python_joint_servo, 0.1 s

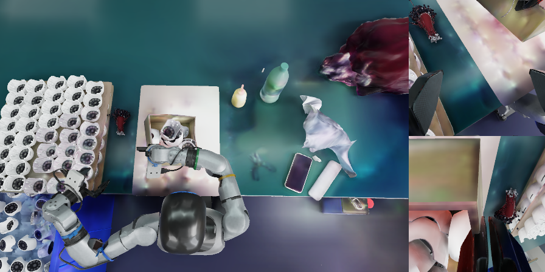R joints -102 -1 61 24 -24 -8 70, 267 174 154, 28 41 -87, -10 91 39, 4. L joints 51 69 90 -7 -41 49 -85, 160 334 223, 68 -43 -59, -49 -87 6, 82. Camera 42 -46 1087, 29 1 -96, 1 -100 -1
right.servo_j([-1.780, -0.021, 1.068, 0.419, -0.413, -0.142, 1.221])
right.gripper.move(0.004)
left.servo_j([0.891, 1.207, 1.563, -0.125, -0.715, 0.858, -1.486])
left.gripper.move(0.082)

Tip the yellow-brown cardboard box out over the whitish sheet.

right.servo_j([-1.671, -0.152, 0.945, 0.258, -0.417, -0.080, 1.078])
right.gripper.move(0.000)
